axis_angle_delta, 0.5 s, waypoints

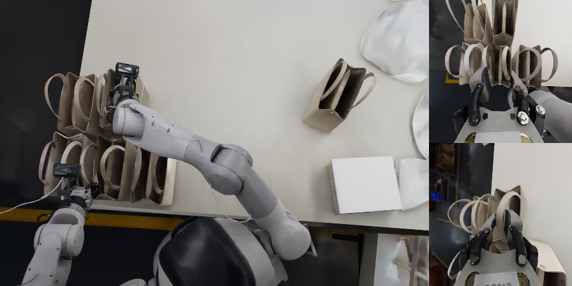R 661 46 364, 77 1 -64, -36 -82 -45, 16. L 400 235 427, 67 -31 -67, -42 -91 0, 41. Camera 114 -61 1510, 20 -9 -97, -41 -91 0

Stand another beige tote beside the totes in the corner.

right position: -1.1 1.7 -0.9; rotation: -0.91 -0.03 0.41 0.6; gripper: 0.0
left position: 0.0 0.0 0.0; gripper: 4.1
